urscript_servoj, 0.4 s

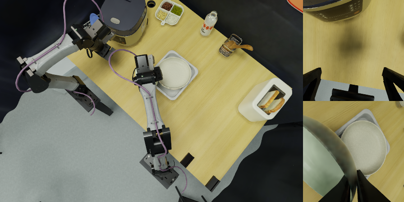R joints 53 116 106 -56 24 -7, 339 30 175, 54 5 -84, 71 -57 41, 9. L joints -6 71 68 -70 -10 -10, 250 317 202, 30 14 -94, 11 -99 -11, 89. Camera 76 -178 1072, 15 14 -98, 68 -74 0
servoj([0.9319, 2.0293, 1.8467, -0.9814, 0.4120, -0.1261]) # right
rq_move(230) # right
servoj([-0.1091, 1.2356, 1.1819, -1.2290, -0.1748, -0.1796]) # left
rq_move(1) # left

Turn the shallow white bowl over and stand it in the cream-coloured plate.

servoj([0.7701, 2.0986, 1.9618, -1.1208, 0.1597, 0.0548]) # right
rq_move(255) # right
